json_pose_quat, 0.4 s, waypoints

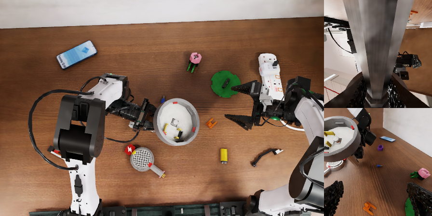R 318 -193 176, 33 91 -25, 94 -34 0, 89. L 274 16 121, -37 -92 -17, 93 -37 2, 30. Camera 33 24 906, 35 0 -94, -4 -100 -1
{"right": {"position": [0.318, -0.193, 0.176], "rotation": [0.352, -0.649, -0.453, -0.500], "gripper": 0.089}, "left": {"position": [0.274, 0.016, 0.121], "rotation": [0.368, 0.637, 0.421, -0.530], "gripper": 0.030}}

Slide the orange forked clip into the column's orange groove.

{"right": {"rotation": [0.352, -0.648, -0.453, -0.501], "gripper": 0.088}, "left": {"position": [0.272, 0.016, 0.105], "rotation": [0.361, 0.632, 0.427, -0.536], "gripper": 0.016}}
